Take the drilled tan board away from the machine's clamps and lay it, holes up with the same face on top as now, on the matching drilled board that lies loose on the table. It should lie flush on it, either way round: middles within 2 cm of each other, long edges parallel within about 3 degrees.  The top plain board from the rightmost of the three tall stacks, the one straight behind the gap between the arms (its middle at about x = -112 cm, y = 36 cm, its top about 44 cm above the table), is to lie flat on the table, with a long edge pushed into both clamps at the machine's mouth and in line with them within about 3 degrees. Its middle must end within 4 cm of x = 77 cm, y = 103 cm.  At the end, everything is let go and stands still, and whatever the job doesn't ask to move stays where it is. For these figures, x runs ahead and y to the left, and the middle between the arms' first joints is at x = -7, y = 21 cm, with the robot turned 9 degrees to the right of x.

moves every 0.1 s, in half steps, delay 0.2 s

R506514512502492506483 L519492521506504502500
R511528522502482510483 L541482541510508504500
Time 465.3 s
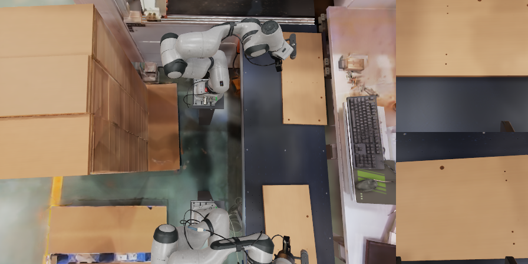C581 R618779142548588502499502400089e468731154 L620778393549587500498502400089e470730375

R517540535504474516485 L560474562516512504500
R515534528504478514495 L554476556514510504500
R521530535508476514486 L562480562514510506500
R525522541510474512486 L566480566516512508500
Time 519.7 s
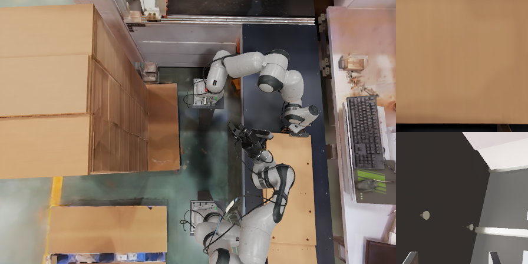C581 R537711289438445556449583524065e538703148 L668877305498597476400499504085e592734359

R438470490496494500495 L514526448
R436472488494494498495 L514526444
R426468486494496498500 L514524440
R440476488494496500500 L516526446
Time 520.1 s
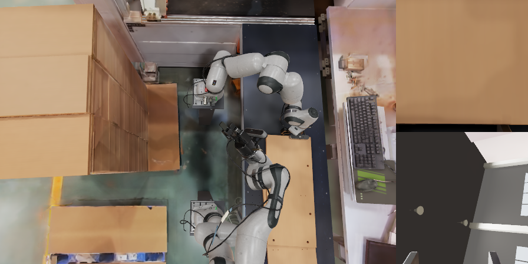C581 R527705288435447555452584523062e536704142 L667877301498597476400499504085e592735357

R436474484494496498500 L516526446
R435476482494498496500 L516524446
R425472480494500494500 L516520446500496498500
R441480482494498498500 L515522452
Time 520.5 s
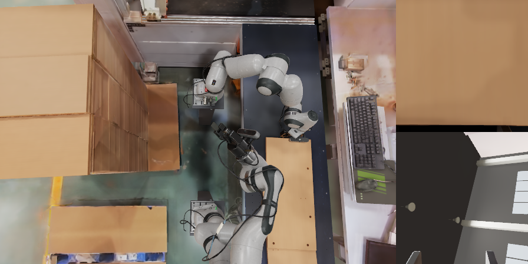C581 R518700287433450555455586523060e535705137 L667877297498597476400499504085e592736356

R439478478494500496500 L516522450
R437480476494502494500 L518520449
R427476472494504492500 L518520447
R441482476494502496500e479516459 L519520455
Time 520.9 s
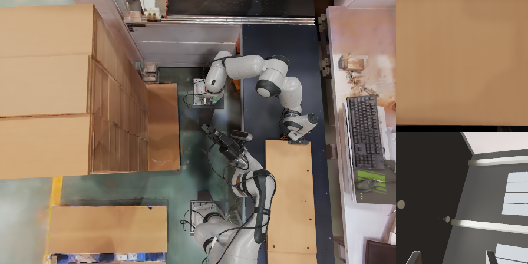C581 R506695283430455556462589523060e533707129 L666877292498597476400499503085e591737353

R441482472494504494500e475520453 L519518453
R441482470494508492500 L520520451
R435480466494512490500 L520520449
R451486472494508494500 L521520455e520536489
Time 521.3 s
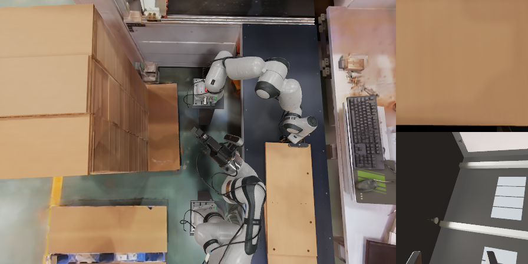C581 R496690279430460559468592525060e531710121 L665877287498597475400499503085e591737351

R451484468494510494500 L521518453e518534489
R451484466496514492500 L520520451500496498500
R441482464496516490500 L518522445
R453484473496512494500 L518526447
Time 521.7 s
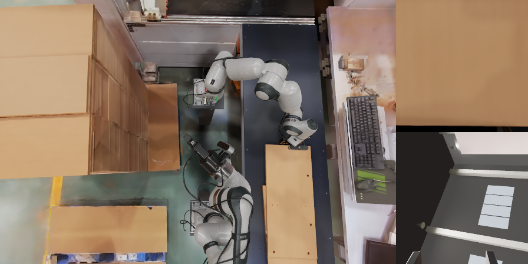C581 R486686273431465563477594526060e528714113 L665877284498597476400499503085e591739350

R453480469496512494500 L518524443
R451478470496516494500 L520524443
R441476466498518494500 L520520441
R451478476498514496500 L520520451
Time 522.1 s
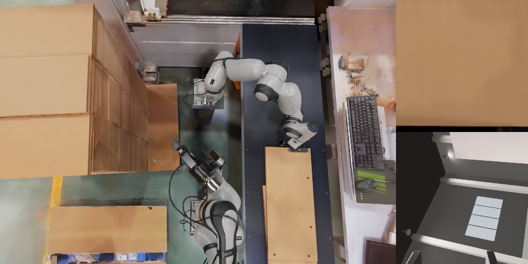C581 R477684266434469569486595529060e524720106 L664877279498597476400499502085e591740348

R447482476498512498500 L520514451
R447484476498514498500 L522518449
R437484472498516498500e438528484 L522518447
R449484482498512500500e444522490 L523520453
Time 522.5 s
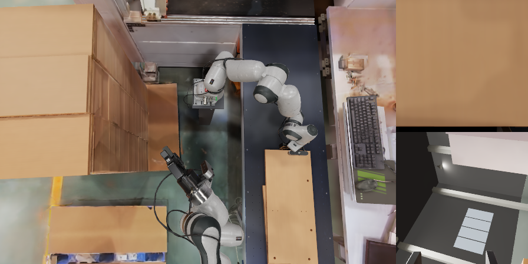C581 R469681259439472574494595531060e520725100 L664877275498597476400498502085e591741346

R445488480498510500500 L524522449498496494500
R441492482498512502500 L524526447498496494500
R429494478498512502500 L524524445498496494500
R444494486498508502500 L526528451
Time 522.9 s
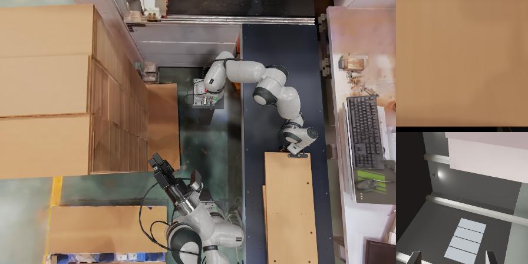C581 R459680253444473578500595532060e515730097 L663877270497597475400498502085e591742344

R440498486498506504500 L524528449
R438502488498506504500 L524522449e515546478
R430506488498508504500 L526522441e515548476
R440502492498506504500e444518506 L526524445
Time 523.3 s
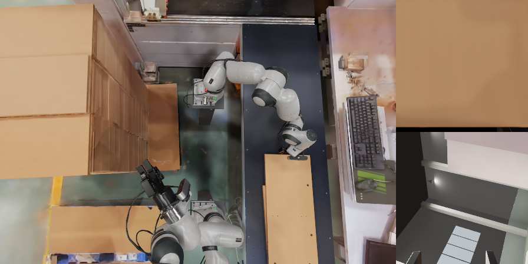C581 R450682247448474581504594533060e510734094 L662877267498597475400498502085e590743342

R446502496498504506500 L526526451
R456502503496502506500 L525530459
R460502505496502508500 L525532465
R464502505496500508500e466506511 L525530471
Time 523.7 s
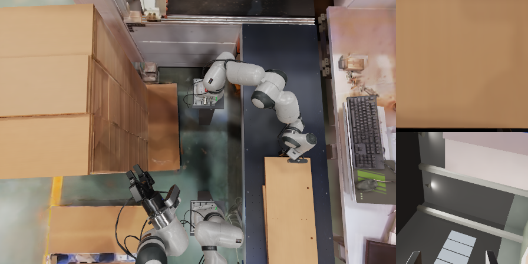C581 R441685243450475583507594533060e505738093 L662877262498597475400499501085e590745340

R468498507496500508500 L525532473
R474496509496500508500 L523532475
R476494509498500508500 L523532475
R476492511498500508500 L523530475
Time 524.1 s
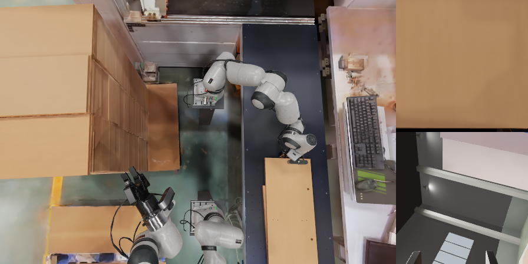C581 R436687241451476584508594532060e502740093 L663877260498597475400499502085e590746340

R476492511498500508500 L523530475
R476492511498500508500 L523526477
R482490511498498508500 L523524477
R486488514498498508500 L523524479
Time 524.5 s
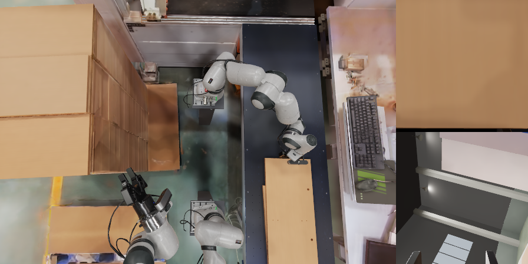C581 R434688240452476584509594532060e501741093 L663877260498597475400499502085e590746339

R492486516496498508500 L523524479
R492486516496498508500 L523524479
R492486516496498508500 L523522481
R500500500500500500500 L500500500500500500500
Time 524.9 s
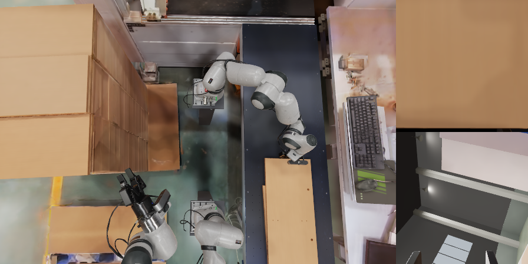C581 R433689239453476585509594532060e500742093 L663877260498597475400499502085e590746339

R500500500
hold
hold
hold
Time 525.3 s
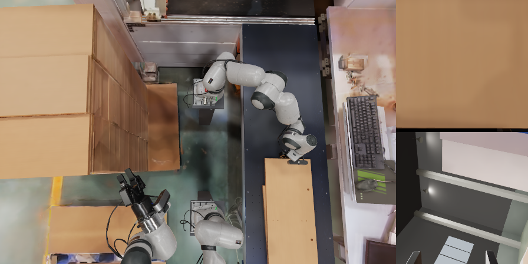C581 R433688239453475585508594532060e500742093 L662877260498597475400499502085e590746339

Le500500500
Le498500498
L504500500
L504500500
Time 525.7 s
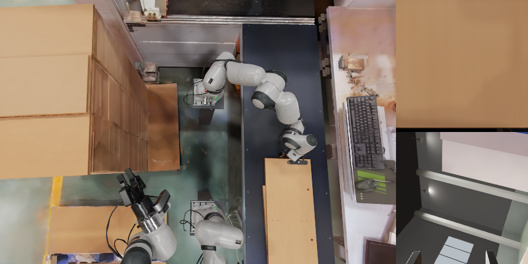C581 R433688239453475585508594532060e500742093 L662877260498597475400498502085e590746340

L504500500
L504500500
L504500500
R495516474498498504500 L492494506
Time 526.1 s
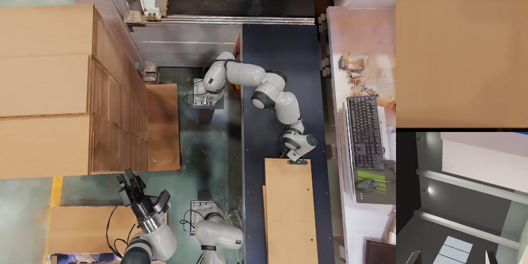C581 R433688239453476585509594532060e500742093 L662877260498597475400498502085e590746340

R490530448496498504500 L480488513504500498500
R488538430496498504500 L471484517
R487544414496498504500 L459478519506500494500
R489546408496496506500 L451476521508500494500
R493546414496498506500 L453478521508500492500
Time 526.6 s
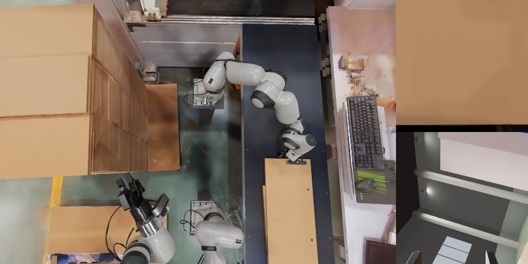C581 R431691234453476585509595531060e503744090 L659876260497597476400497503085e589744340

R476554435494498506500 L472484515506500492500
R457560455492500504500 L490492510504500492500
R443566470492500502500 L506500504504498492500
R454548485494502502500 L514504504502498492500
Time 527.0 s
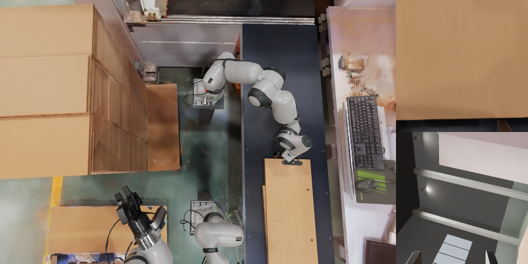C581 R428698222453477585507595529060e509748086 L651872260496597478400497504085e585738340

R450544484494502504500 L516506500502498492500
R448544484494502504500 L516506498500498492500
R439552482494502504500 L516506494500498492500
R450538486494502504500 L516506494500498492500
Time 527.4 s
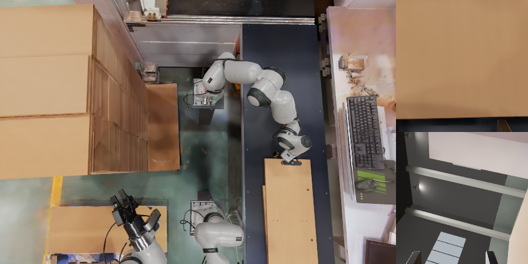C581 R420707218452481586509596526060e508750085 L650872260497598479400498504085e584737340

R450542486494502506500 L516506492500498492500
R450546484494502506500 L516506488500500492500
R443558480492502506500 L516506486498500492500
R454542485494502504500 L516506486498500492500
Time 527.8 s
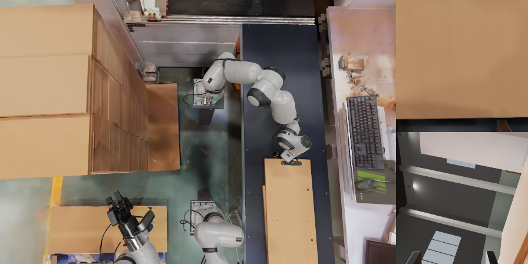C581 R413716216452484586509597523060e504752085 L650872260497598479400498503085e584737340

R455546483494502504500 L515506480498500492500
R455550483492502504500 L515504474498500492500
R449562478490502506500 L513504468496500492500
R457548483492502506500 L515504468496500492500
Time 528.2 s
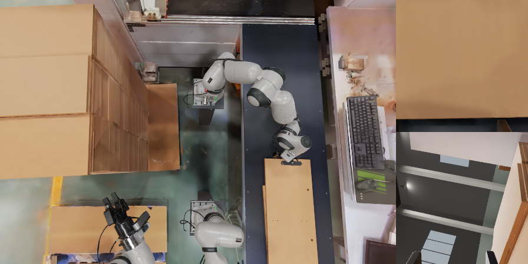C581 R406725213452487587509598519060e501754086 L650872260497598479400498503085e584737340

R457552481492502504500e480500509 L515504460496500492500
R459556481490502504500e480498509 L515504456496498492500
R453568477488502504500 L516504450496498492500
R461552481490500504500 L517506455496500492500
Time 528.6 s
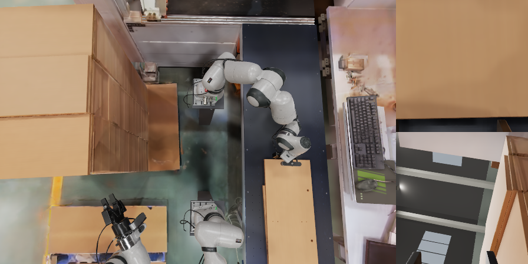C581 R400734210452491587509598515060e499756086 L649872259497598478400498503085e583737339

R461552481488500504500 L521508453496500492500
R463558479486500504500e484484514 L521510455496500494500
R459572475484502504500 L523518463498498494500
R465558477486502502500 L529524481
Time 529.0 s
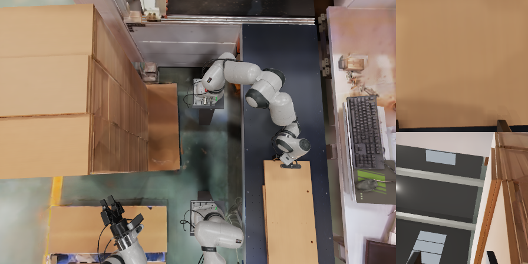C581 R395744207452494588509599512060e496758086 L648870253498597477400499504085e582737338

R463558477486500502500 L530526487500496496500
R463560477484500502500 L532524489502494496500
R459572473482500501500 L532524487502494496500
R467558477484502502500 L530522489502496496500
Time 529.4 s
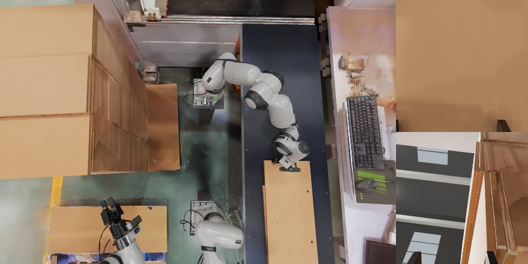C581 R391754204452497588509599508060e495759087 L647869249499597476400500504085e582739336

R476536483486502504500 L528524485
R484514490490502504500e492468516 L529524483
R490502494490500504500e498464516 L529522477502496498500
R490500494492500502500 L527522475504494498500
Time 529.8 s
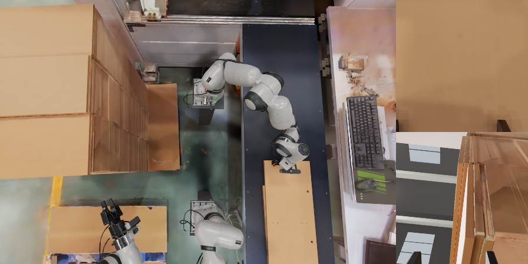C581 R387763202452501588509600504060e493760087 L647869245499597475400500504085e582740335

R492500494492500502500 L529522475504494498500
R494500496492500500500 L529524473504496496500
R494498496494500500500 L529524475504496496500
R494498496 L531526475504496496500
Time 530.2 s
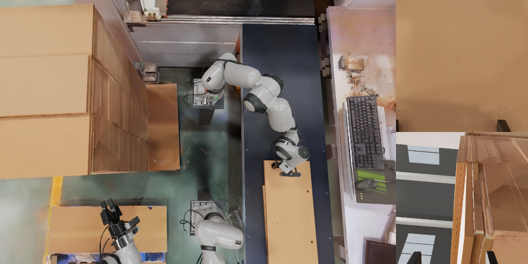C581 R387763201453502588508600502060e492759088 L646868240499596474400500502085e581742333

R496500498 L531526477504496496500
L531524475504496496500
L531524475506496496500
L531524475506496496500
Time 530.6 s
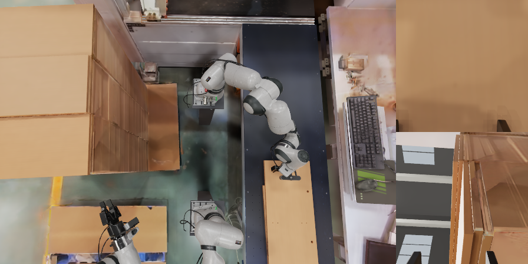C581 R386763201452504588507600499060e492756089 L645868234499596473400499502085e581744330

L533524475504496496500
L533526475504496496500
L533526475504496496500
L533526475506496494500
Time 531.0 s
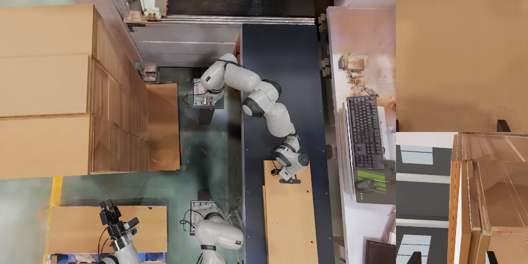C581 R386763201452505588508600499060e492755090 L645867229499596472400499501085e581747328

L531526473506496494500
L531526473504496494500
L531526471504496496500
L531526473504496496500
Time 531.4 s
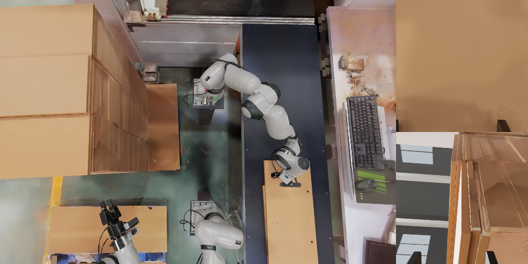C581 R386763201452505588508600499060e492755090 L644867224499596472400499501085e580750326

L533526473504496494500
L533526473504496494500
L531526473504496494500
L531526471506496494500
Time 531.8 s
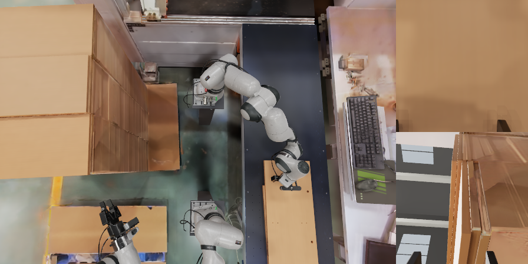C581 R386763201453505588509600500060e492756089 L644867218499596472400499500085e580754323

L531526471506496494500
L531526471504496494500
L531528475504496494500
L533528481504498494500
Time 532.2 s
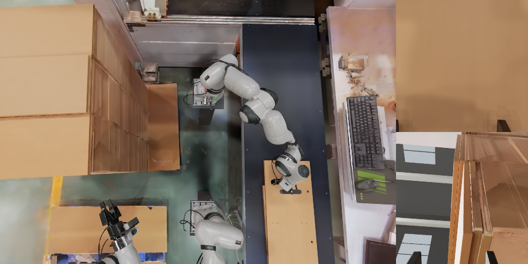C581 R386763201453504588509600501060e492756089 L643866213499596472400499499085e580758321

L534530499506498494500
L534528513508498494500
L533528523508498494500
L533526527508498494500
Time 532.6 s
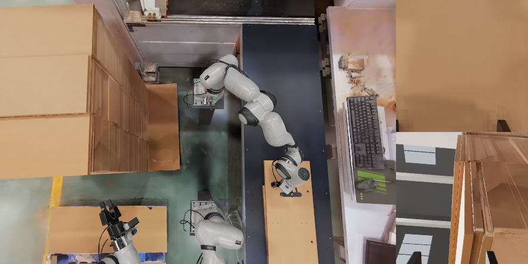C581 R386763201453503588508600501060e492756089 L644867210499596471400498499085e579761319

L531524531508498494500
L529524531510498496500
L525524529508498496500
L525522525508498496500
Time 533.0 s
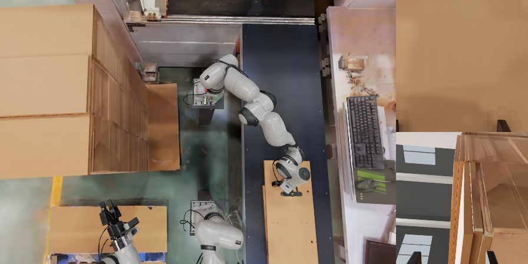C581 R386763201453504588508600500060e492756089 L645867211499596473400499499085e580762319

L523520523506498496500
L523520521506498496500
L523520521506498494500
L520518517506498496500
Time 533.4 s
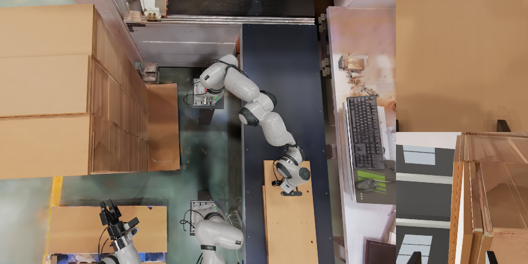C581 R386763201453504588508600500060e492756089 L645868212499596474400498499085e580762320

L512514508
L504510500
L502510498
L502510498
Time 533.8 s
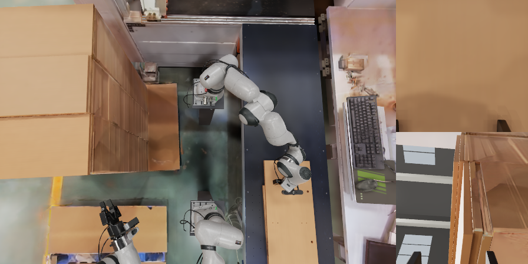C581 R386763201453504588508600500060e492756089 L648869215500597476400500498085e580762320

L502510498
L502508498
L502508498
L500508500
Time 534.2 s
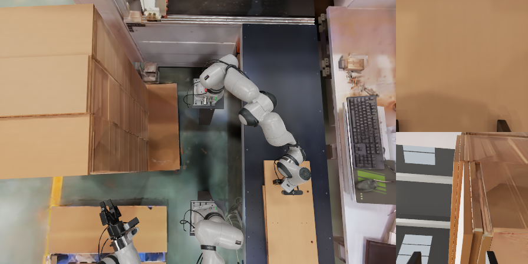C581 R386763201453504588508600500060e492756089 L648869214501597476400500498085e580762319

L500508500
L500508500
L500508502
L499510532
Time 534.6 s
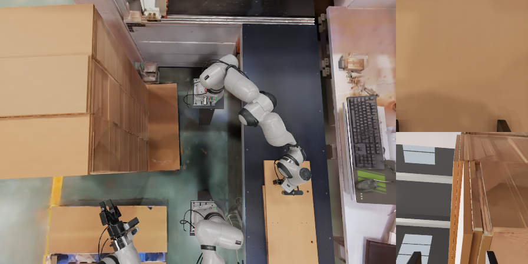C581 R386763201453504588508600500060e492756089 L648869214501597476400500498085e580763319

L500512562500502500500
L501514586
L501518614502504500500
L496520634504508502500
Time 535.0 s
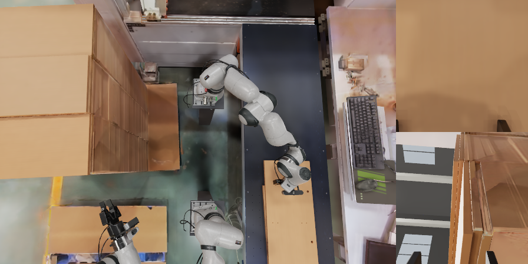C581 R386763201453504588508600500060e492756089 L649869215502597476400501497085e580762319

L500500500500500500500
hold
L498498498
hold
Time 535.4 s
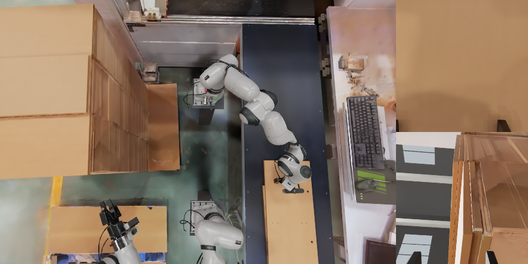C581 R386763201453504588508600500060e492756089 L650869217502597476400501496085e580761320

hold
L499500528
L500502558500504500500
L500504578
L499508604502506500500
L494510624504508502500
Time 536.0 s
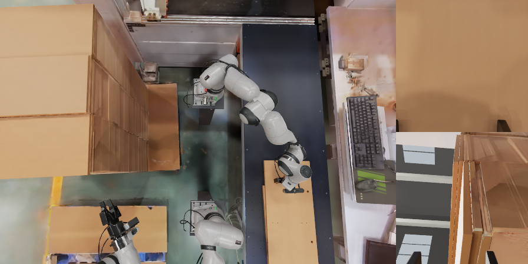C581 R386763201453504588508600500060e492756089 L650869217502597476400501496085e580761320

L488510626504510502500
L482512630504512502500
L476514631504512502500
L472514625502512502500
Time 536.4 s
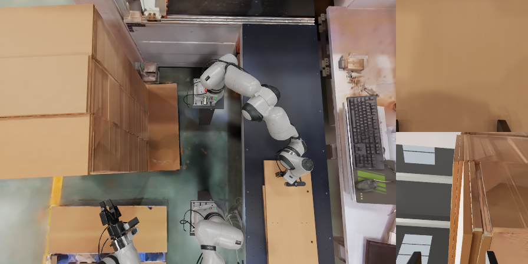C581 R386763201453504588508600500060e492756089 L653869229502597477400501495085e582753325

L470516629502512502500
L468518633502512502500
L468518629504512504500
L465518597502510504500
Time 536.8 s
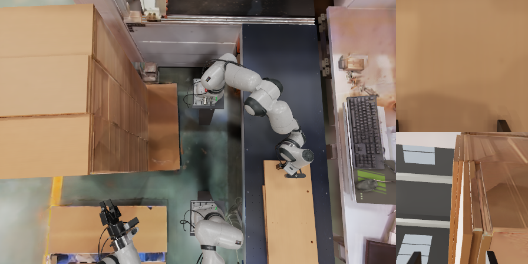C581 R386763201453504588508600500060e492756089 L655870241502598478400502497085e583747330

L500500500500500500500
hold
L500500506
L500498506
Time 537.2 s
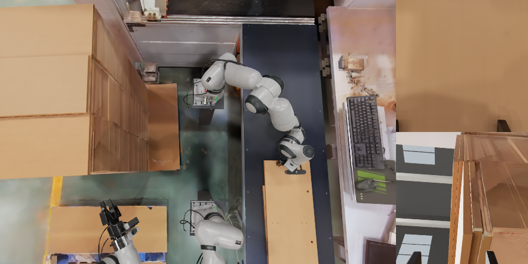C581 R386763201453504588508600500060e492756089 L655870246502598478400501497085e583744333

L500498506
L500498508
L499504536500504500500
L500510566502508500500
L501516592502510502500
L496516582502510502500
L500500500500500500500
